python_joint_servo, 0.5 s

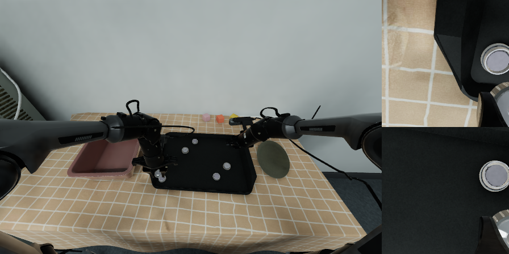R joints 16 105 -57 -16 21 24, 397 -203 53, 45 4 -89, 10 -99 1, 29. L joints -31 100 -63 -2 59 -34, 253 126 69, -5 0 -100, 2 -100 0, 29. Camera -2 13 534, 73 -1 -68, -1 -100 0
right.servo_j([0.286, 1.826, -0.994, -0.275, 0.360, 0.426])
right.gripper.move(0.029)
left.servo_j([-0.535, 1.752, -1.104, -0.039, 1.036, -0.589])
left.gripper.move(0.029)

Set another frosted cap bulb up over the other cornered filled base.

right.servo_j([0.267, 1.831, -0.994, -0.294, 0.308, 0.437])
right.gripper.move(0.024)
left.gripper.move(0.024)
